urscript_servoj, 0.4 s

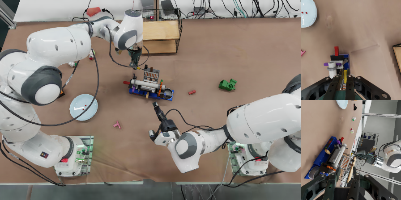R joints 49 13 43 -139 -105 107 45, 201 17 229, 88 39 -27, 16 28 95, 35. L joints -26 26 -13 -99 1 115 -113, 471 136 170, -19 7 -98, 94 -26 -20, 10. Camera -57 34 1055, 33 2 -94, -1 -100 -2
servoj([0.8528, 0.2265, 0.7423, -2.4295, -1.8312, 1.8709, 0.7930]) # right
rq_move(148) # right
servoj([-0.4620, 0.4574, -0.2312, -1.7334, 0.0259, 2.0110, -1.9778]) # left
rq_move(225) # left

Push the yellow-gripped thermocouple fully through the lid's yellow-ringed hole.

rq_move(149) # right
servoj([-0.4705, 0.4696, -0.2341, -1.7148, 0.0242, 2.0049, -1.9916]) # left
rq_move(255) # left
